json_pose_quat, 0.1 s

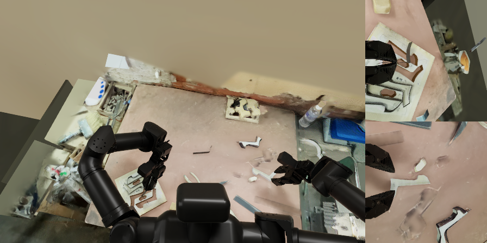R 301 -404 73, 17 29 -94, 86 -52 -1, 39. L 211 239 81, -51 34 -79, 56 83 0, 2. Camera -22 36 1176, 49 3 -87, 4 -100 -1
{"right": {"position": [0.301, -0.404, 0.073], "rotation": [0.087, -0.858, -0.484, -0.148], "gripper": 0.039}, "left": {"position": [0.211, 0.239, 0.081], "rotation": [0.312, -0.278, -0.903, -0.094], "gripper": 0.002}}

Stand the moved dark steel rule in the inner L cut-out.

{"right": {"gripper": 0.040}, "left": {"position": [0.204, 0.248, 0.081], "rotation": [0.305, -0.357, -0.874, -0.120], "gripper": 0.000}}
